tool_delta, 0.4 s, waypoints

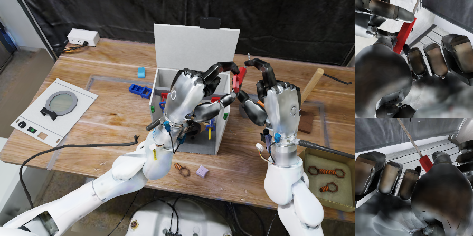R 144 413 386, -68 -16 71, -47 84 -26, 36, tips 2 -134 244, 3 -179 244, 13 -140 144, 30 -147 140, 45 -146 123. L 126 393 351, 94 -17 28, -31 -76 57, 15, tips -36 147 235, -38 171 236, -17 145 148, 0 152 138, 18 158 127. Camera 887, 0 84 54, 100 0 0

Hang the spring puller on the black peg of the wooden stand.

R501500501499500500464t504490496i503511495 L500500500500500500485t500499500i500500500
